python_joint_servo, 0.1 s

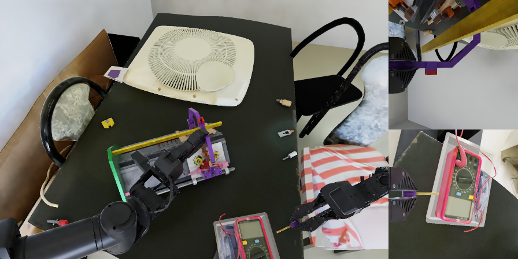R joints -35 -103 57 -138 -32 9 55, 244 -229 95, -13 49 -86, 97 23 -1, 10. L joints -65 56 -98 -122 154 -25 -19, 509 2 194, 66 -75 1, -1 0 100, 12. Camera 142 78 750, 57 -8 -82, -13 -99 0
right.servo_j([-0.615, -1.794, 1.001, -2.404, -0.555, 0.160, 0.966])
right.gripper.move(0.010)
left.servo_j([-1.128, 0.980, -1.711, -2.128, 2.690, -0.440, -0.338])
left.gripper.move(0.012)

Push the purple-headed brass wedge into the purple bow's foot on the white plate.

right.servo_j([-0.706, -1.872, 0.914, -2.480, -0.656, 0.182, 0.985])
right.gripper.move(0.000)
left.gripper.move(0.000)
